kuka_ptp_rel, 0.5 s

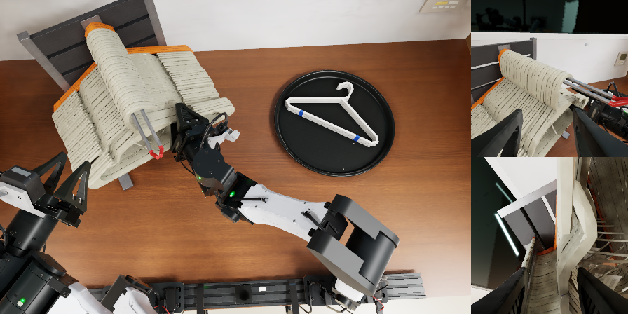R joints 54 105 61 45 28 116, 379 130 268, 90 43 1, -19 41 -89, 45. L joints 56 41 54 -30 78 12, 223 280 395, 92 -39 -6, -39 -92 7, 46. Camera 24 13 900, 36 -1 -93, -5 -100 -1

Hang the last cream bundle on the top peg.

R: PTP_REL {A1 -0.10, A2 -0.48, A3 0.12, A4 -0.40, A5 0.07, A6 0.00}
R: GRIP(45.9)
